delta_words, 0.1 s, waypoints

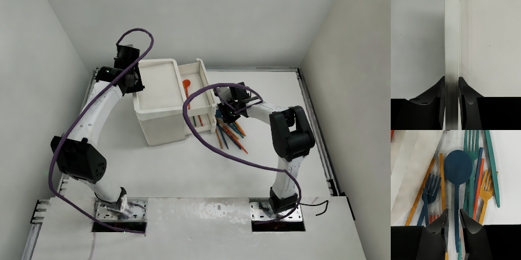R 148 912 587, -35 84 42, 77 0 64, 12. L -239 688 591, -18 70 69, 97 0 24, 15. Camera 950, 0 87 50, 100 0 0

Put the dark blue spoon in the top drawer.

R right 4 down 8 away 2 tipaway 0 close 1 L down 6 away 2 tipnear 1 close 15
